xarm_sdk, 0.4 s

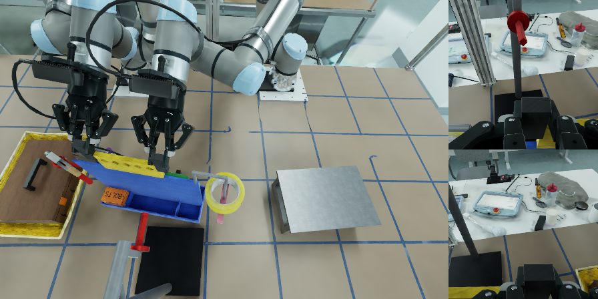R 626 -278 388, 79 -15 -59, -18 -98 0, 27. L 656 -106 392, 80 -14 -58, -18 -98 0, 27. Camera 860 13 813, -48 5 -87, 1 100 5
right.set_servo_cartesian([625.8, -277.5, 388.3, 179.8, -53.7, -10.2])
right.set_gripper_position(267)
left.set_servo_cartesian([655.9, -106.2, 391.5, -179.9, -54.7, -10.2])
left.set_gripper_position(265)

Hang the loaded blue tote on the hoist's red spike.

right.set_servo_cartesian([625.3, -277.4, 433.7, 180.0, -54.6, -10.4])
right.set_gripper_position(2)
left.set_servo_cartesian([655.4, -106.0, 434.5, -180.2, -55.1, -10.0])
left.set_gripper_position(1)
